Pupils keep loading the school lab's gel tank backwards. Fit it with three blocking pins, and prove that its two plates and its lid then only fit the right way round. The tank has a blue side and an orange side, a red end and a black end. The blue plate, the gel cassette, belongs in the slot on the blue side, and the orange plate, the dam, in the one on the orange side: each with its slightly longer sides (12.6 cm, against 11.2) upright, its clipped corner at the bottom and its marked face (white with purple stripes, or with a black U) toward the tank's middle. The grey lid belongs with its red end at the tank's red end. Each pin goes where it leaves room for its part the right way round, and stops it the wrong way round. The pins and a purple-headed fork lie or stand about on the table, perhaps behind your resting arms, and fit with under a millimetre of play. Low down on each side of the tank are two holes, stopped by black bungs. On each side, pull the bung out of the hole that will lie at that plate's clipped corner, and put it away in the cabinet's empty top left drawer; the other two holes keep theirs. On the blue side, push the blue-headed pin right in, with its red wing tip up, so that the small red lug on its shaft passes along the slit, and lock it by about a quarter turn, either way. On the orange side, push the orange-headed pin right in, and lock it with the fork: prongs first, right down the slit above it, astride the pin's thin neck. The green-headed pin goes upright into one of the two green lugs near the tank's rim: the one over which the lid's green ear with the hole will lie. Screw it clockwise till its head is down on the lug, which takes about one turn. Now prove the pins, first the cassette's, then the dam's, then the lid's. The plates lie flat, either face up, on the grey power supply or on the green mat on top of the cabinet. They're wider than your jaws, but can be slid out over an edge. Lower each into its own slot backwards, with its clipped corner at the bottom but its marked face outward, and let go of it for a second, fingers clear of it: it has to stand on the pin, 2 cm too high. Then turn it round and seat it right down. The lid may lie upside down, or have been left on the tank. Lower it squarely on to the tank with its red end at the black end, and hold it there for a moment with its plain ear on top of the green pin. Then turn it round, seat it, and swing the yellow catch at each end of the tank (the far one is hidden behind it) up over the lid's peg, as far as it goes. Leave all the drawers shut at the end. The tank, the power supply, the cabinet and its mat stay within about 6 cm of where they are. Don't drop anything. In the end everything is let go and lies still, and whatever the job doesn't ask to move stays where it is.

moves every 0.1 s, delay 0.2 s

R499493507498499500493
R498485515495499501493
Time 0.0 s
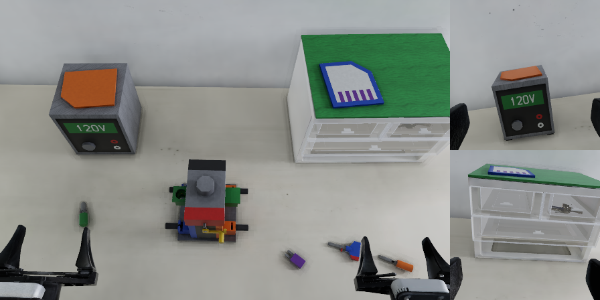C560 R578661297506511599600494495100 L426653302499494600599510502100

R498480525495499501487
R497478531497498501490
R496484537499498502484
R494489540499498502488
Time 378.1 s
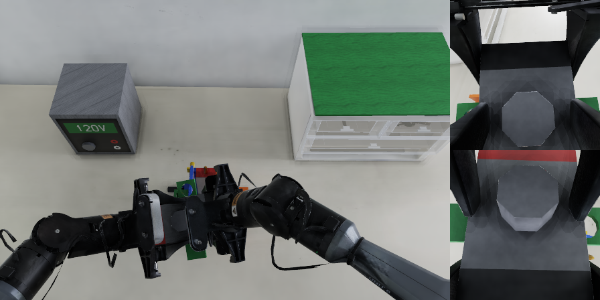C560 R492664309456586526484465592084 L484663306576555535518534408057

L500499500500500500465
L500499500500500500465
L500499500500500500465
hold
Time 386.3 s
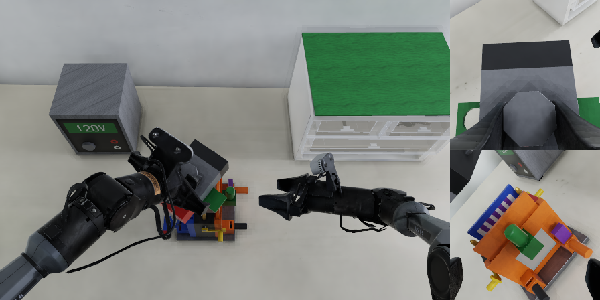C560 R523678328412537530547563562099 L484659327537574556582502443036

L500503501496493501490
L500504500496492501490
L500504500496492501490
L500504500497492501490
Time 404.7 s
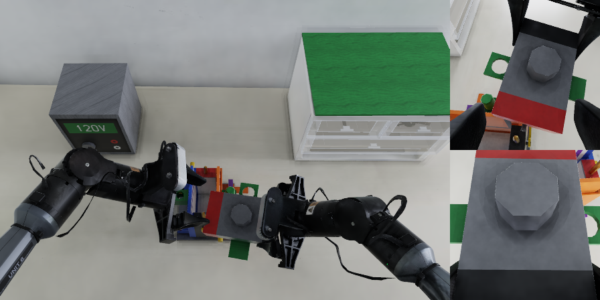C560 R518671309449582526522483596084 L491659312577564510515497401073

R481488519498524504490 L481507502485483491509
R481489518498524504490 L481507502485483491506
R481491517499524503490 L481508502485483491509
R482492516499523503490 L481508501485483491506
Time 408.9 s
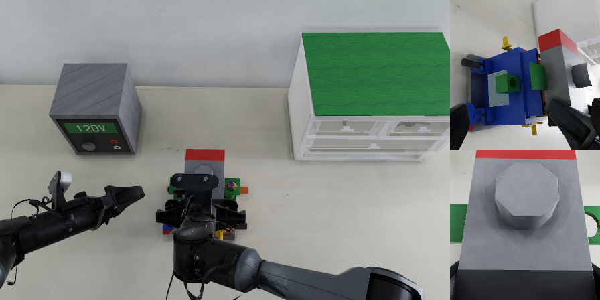C560 R490676321503576565600500496084 L456671319571547553557418497099

R500504501
R500503501
hold
hold
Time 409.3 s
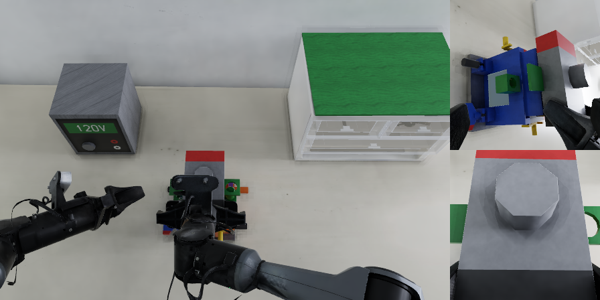C560 R490677321503576565600499497084 L456671319571547553557418497099

R501503502
R501506502
R500508501
R500509501
R500509501
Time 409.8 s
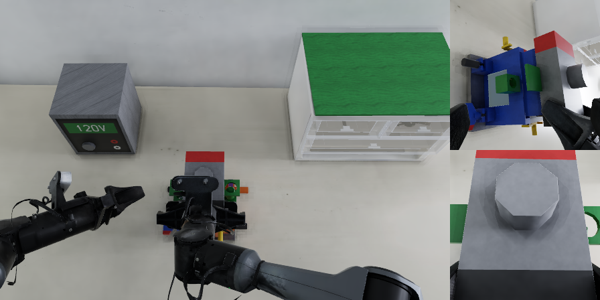C560 R490679321502576565600500497084 L456671319571547553557418497099

R500509501
R500509500
R501509500
R501509501
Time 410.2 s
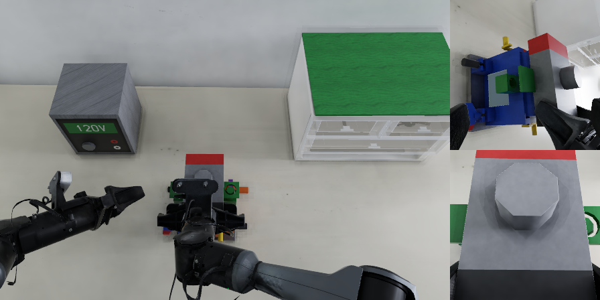C560 R490681321502576565600500497084 L456671319571547553557418497099

R501509501
R500509501
R500509501
R500509501
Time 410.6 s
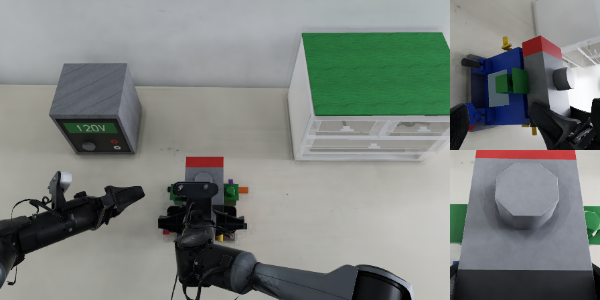C560 R490684321502576565600500497084 L456671319571547553557418497099

R501509501
R501506500
R501503500
R501503500
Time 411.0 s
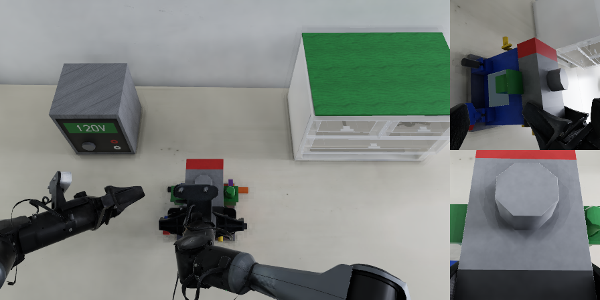C560 R490686321502576565600500497084 L456671319571547553557418497099

R501503500
R501503500
R501503500
R501503500
R501503500
R501502500
R500500500
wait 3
R499500500500500500515
R499500500500500500515
R499500500500500501512
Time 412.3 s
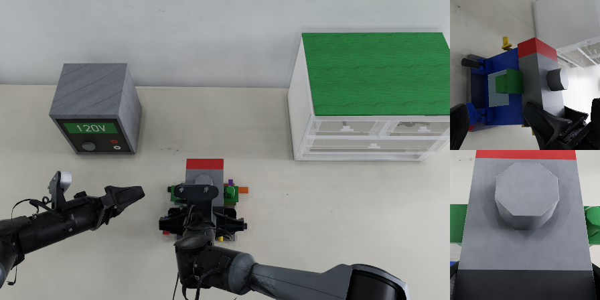C560 R490687321502576565600500497085 L456671319571547553557418497099

hold
R499498500
hold
R500498500
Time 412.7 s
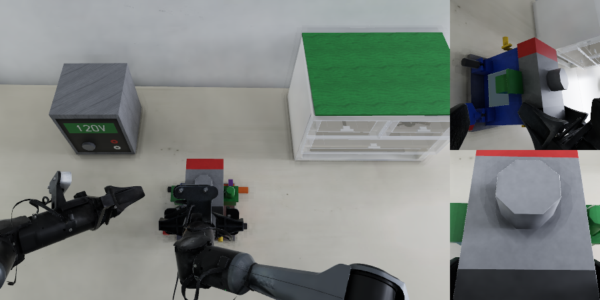C560 R489687321501576565600500497097 L456671319571547553557418497099

R500487495
R500476491
R501465487
R502460485500499499500
R508470484498494505474
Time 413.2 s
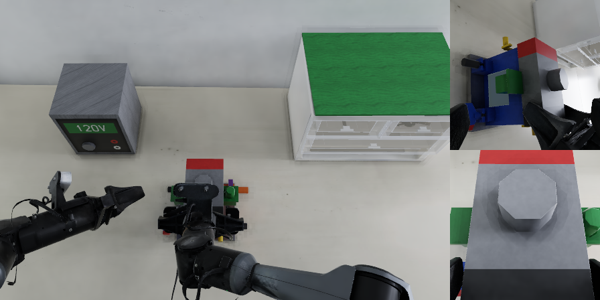C560 R489683320501576566600502496097 L456671319571547553557418497099

R514481485496490510474
R517495485495487515468
R516505486495486517480
R515510486495485518472
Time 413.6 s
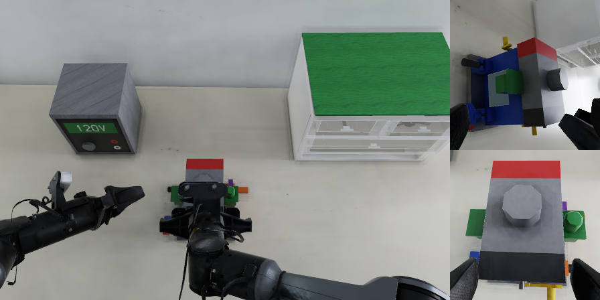C560 R492673315488576563599512504063 L456671319571547553557418497099

R515512484495485519480
R513514484496485520471
R512516484496485520480
R509520488495486520475
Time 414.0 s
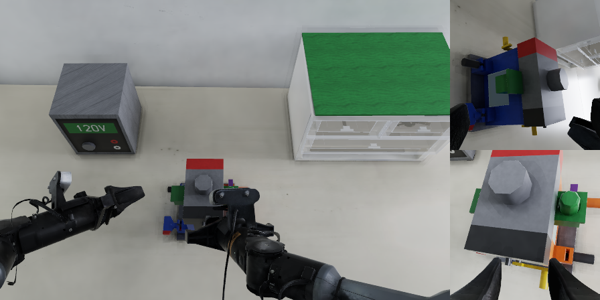C560 R498678310463575555593533518026 L456671319571547553557418497099

R507522491495486519483
R506524494495487519500
R505525496496486518500
R505527497495488516500
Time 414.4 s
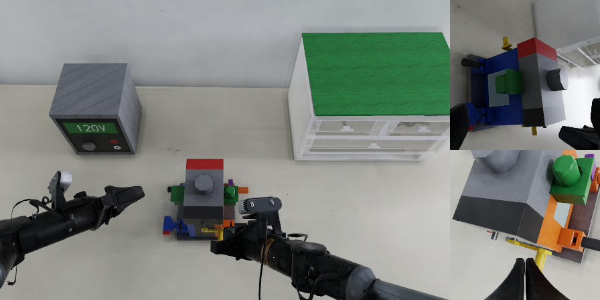C560 R502686307440567544580553528000 L456671319571547553557418497099

R504524497496490514500
R503520496497491511500
R502513497499493508500
R500511497499494506500
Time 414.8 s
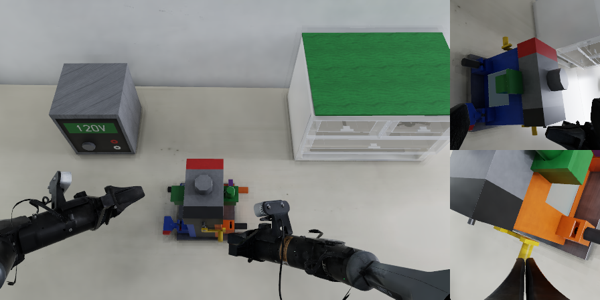C560 R503693307427559534568566531000 L456671319571547553557418497099

R498511497499496505500
R498511497499497504500
R499510498500497504500
R500510499500498504500
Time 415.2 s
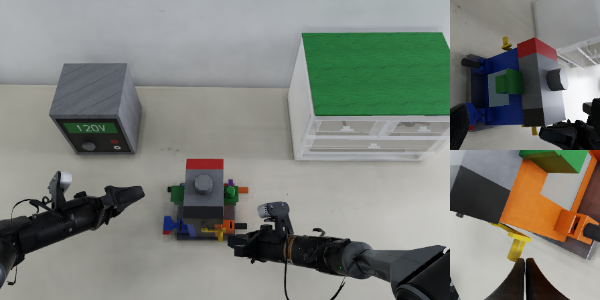C560 R503698307421554528561572533000 L456671319571547553557418497099

R500509500499498504500
R500508499499498503500
R500505500
R499502500
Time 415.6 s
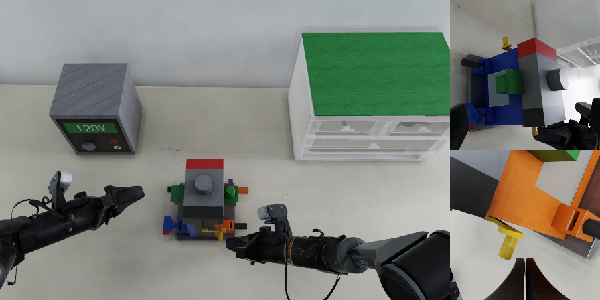C560 R502700307418552526558574533000 L456671319571547553557418497099

hold
hold
hold
R492503501
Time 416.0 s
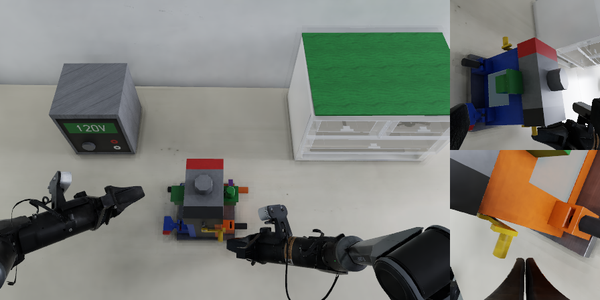C560 R502701306418552525557575533000 L456671319571547553557418497099

R484506503
R481507504
R481506504501500501500
R491498503
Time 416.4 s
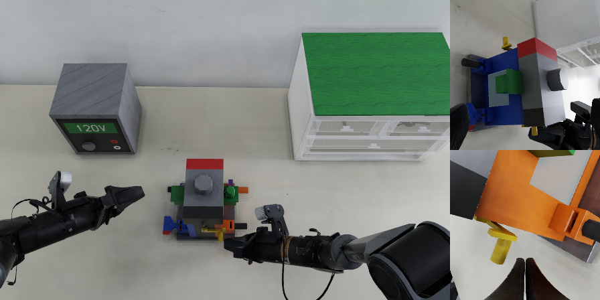C560 R499703307417551524556575534000 L456671319571547553557418497099

R499490503
R500484500
R499480498
R495478498
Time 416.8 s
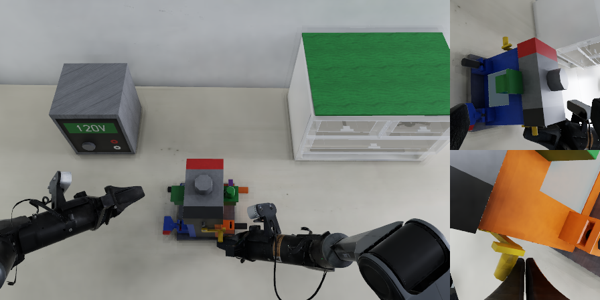C560 R497702308418551525557575534000 L456671319571547553557418497099

R492477499
R488478499
R485480499
R489487498
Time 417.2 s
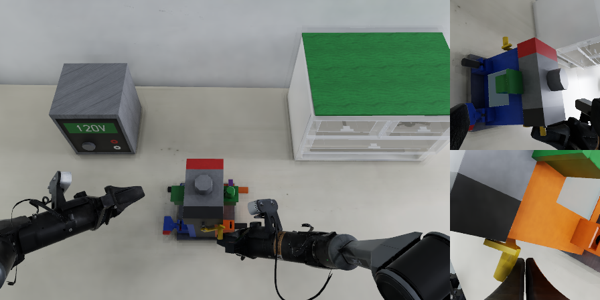C560 R496696309418551525557575534000 L456671319571547553557418497099

R494492499
R497495499
R498496499
R498496499
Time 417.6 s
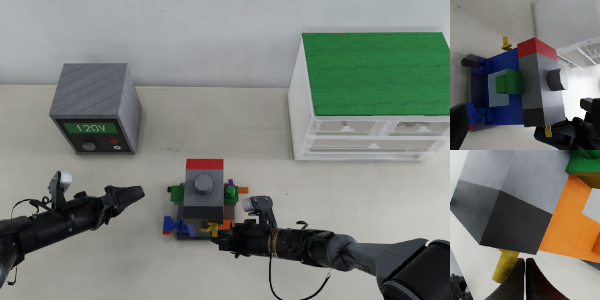C560 R494694309418551525557575534000 L456671319571547553557418497099

R498496499
R498497499
R499498499
hold
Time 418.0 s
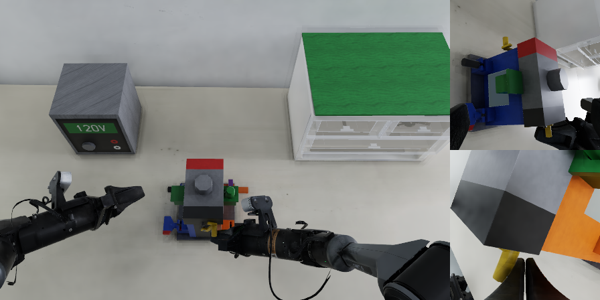C560 R493693308418551525557575534000 L456671319571547553557418497099

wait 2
R498499500
R496497500
R494496500
R493496500
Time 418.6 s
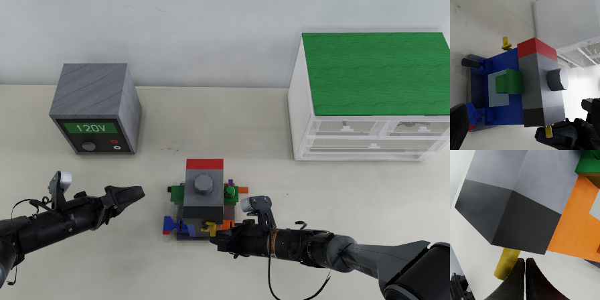C560 R493693308417551525556575534000 L456671319571547553557418497099

R493497500
R493498501
R493498502
R493498502
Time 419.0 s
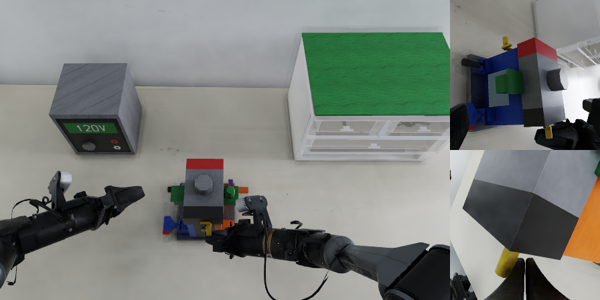C560 R490692308417551525556575535000 L456671319571547553557418497099

R494498502
R495497502
R495497501
R495497501
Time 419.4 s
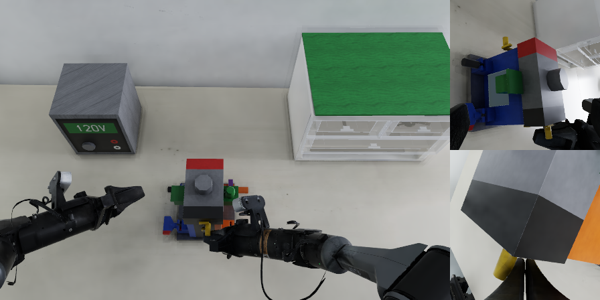C560 R490692308419552525558574534000 L456671319571547553557418497099

R495496501
R495496501
R496496501
R500500500500500500500
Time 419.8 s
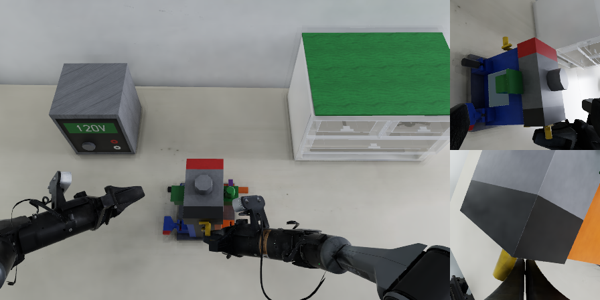C560 R490692308419552525558574534000 L456671319571547553557418497099

hold
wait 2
R508499500 L504506508497503500480
R517498499 L508511517494506499480
R524494497 L512517527491509498460
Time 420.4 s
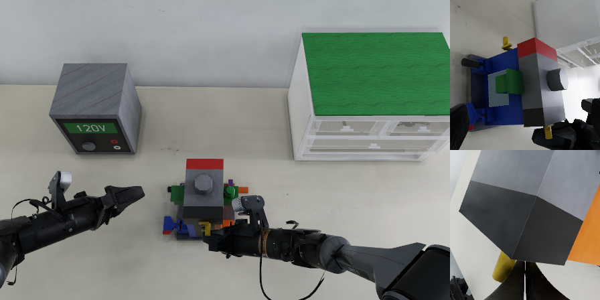C560 R490693308419552525558574534000 L457672319571547553557418497095

R529491495500501499500 L515520532490509498465
R528494494 L514520529491509499480
R533498502498506497500 L515523527491509499464
R540502509498510497500 L517525527490509499466
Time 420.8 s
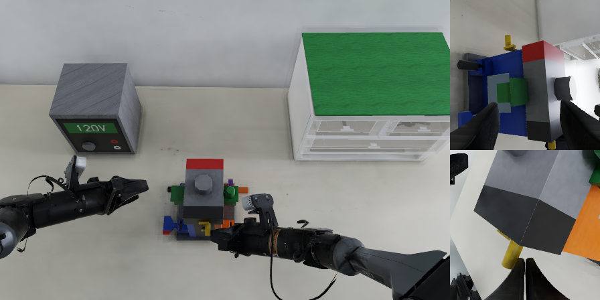C560 R495687307417550526556575536000 L461678328577550541554416501046

R542505513498511497500 L518525526491509499481
R543507517498513497500 L519525525491509499485
R544507519498514497500 L519526524492509498487
R543508520498515497500 L520525522492508498500
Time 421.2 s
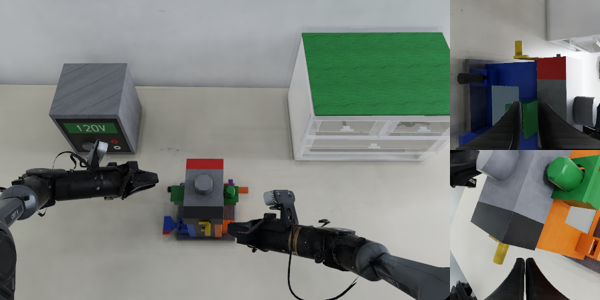C560 R506685312420549535559575530000 L466686337580552529553416505002

R541508519498515498500 L520523521493508498500
R537509516497513498500 L519520518494507498500
R534509514498512498500 L517517516495506498500
R529508511498510498500 L514514512496505498500
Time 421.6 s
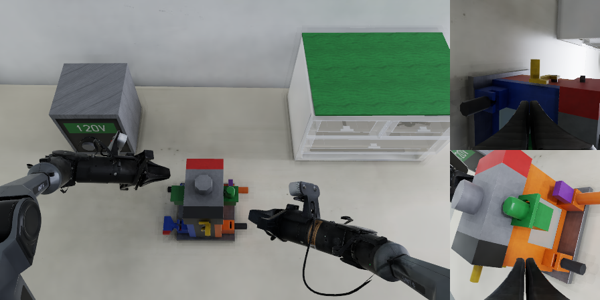C560 R517685319426549546563575520000 L471695345582553520552415509000

R522508506498508497500 L511509508497505499500
R519508504498507497500 L509506506498504499500
R519509504498506497500 L509504505499504499500
R520511503497506497500 L508503505499503499500
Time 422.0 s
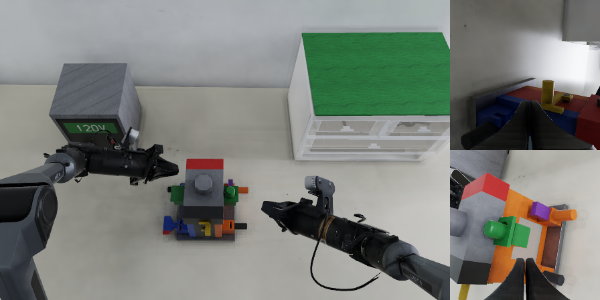C560 R522684323430548552564576516000 L474700349583553515552415510000

R519511502497506497500 L508503504499503499500
R517511501497505497500 L508503504499503499500
R517511501497505497500 L508503504499503499500
R517511501498505497500 L508503504499503499500
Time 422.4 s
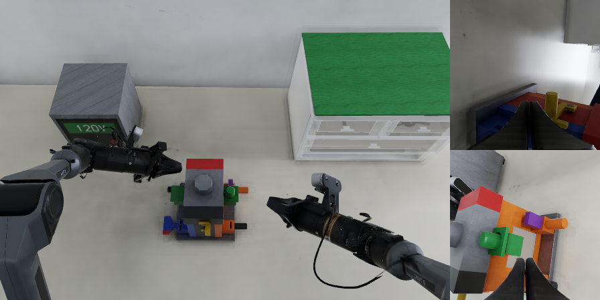C560 R526684325432548555564576513000 L476701351584553514552415511000

R514511500497504497500 L506501502499503499500
R511510498497503497500 L504500500
R509510497497503497500 L503499498
R509511497497503497500 L503499497
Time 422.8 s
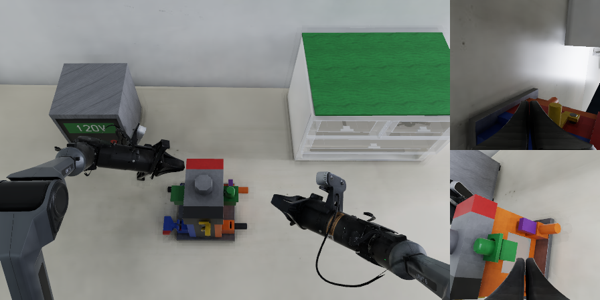C560 R528684326434548557565576511000 L477702353584552514551415511000

R509511496497502497500 L503499497
R509511496497502497500 L503499497
R508509497498502497500 L503499498
R505507498499501498500 L502499499
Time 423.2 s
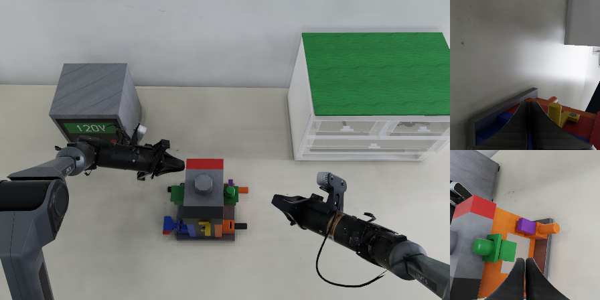C560 R528684326434549557565576510000 L477702353584552513551415511000

R503504499
hold
hold
hold
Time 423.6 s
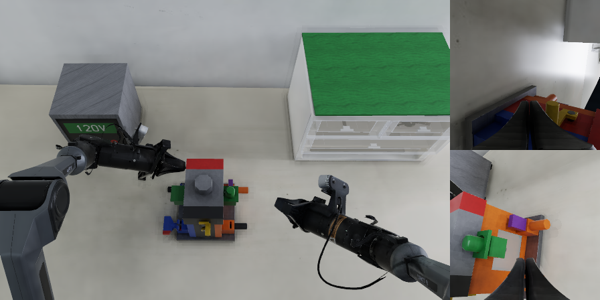C560 R530686325436551557567574508000 L478702352585552512551415510000

hold
L508504501
L515508502
L520510503
L520510506
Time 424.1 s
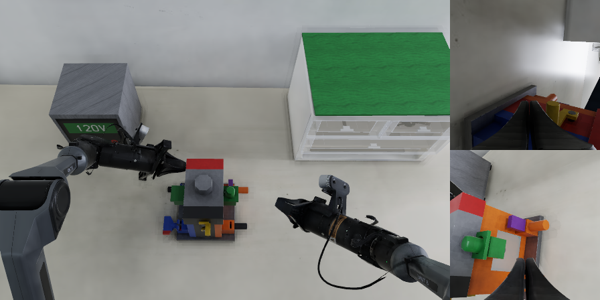C560 R530686325436551558567574508000 L480703352585552510551415510000

L509500507502497500500
L499491507502497500500
L496484505501498505500
L497479504500498511500
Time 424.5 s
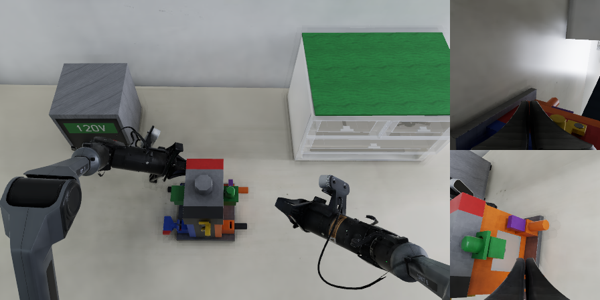C560 R530686325436551557566574508000 L485705352585552510551415511000

L499478504500498516500
L502478504500498518500
L507478504500498518500
L511479503499498517500
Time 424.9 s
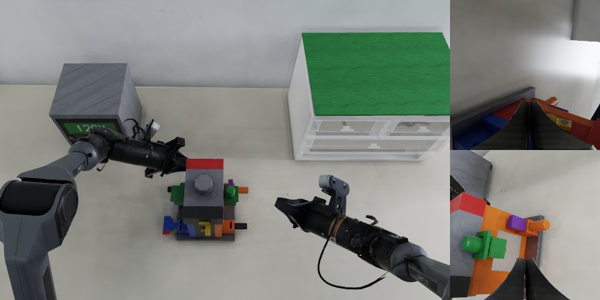C560 R530686325436551557566574508000 L483701352578562509561421512000

L508485503500499511500
L504492503501498506500
L500496503502498502500
L499496504
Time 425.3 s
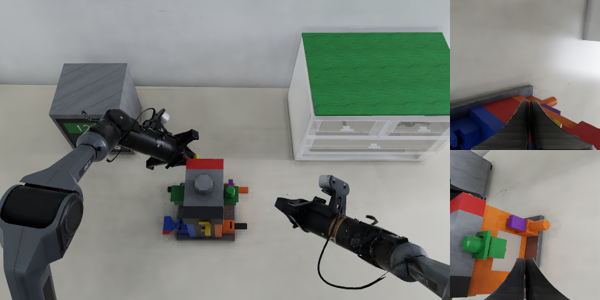C560 R530686325436551557566574508000 L486696352567574507573433513000

L499496504
L500496504
L500497503
L500498502
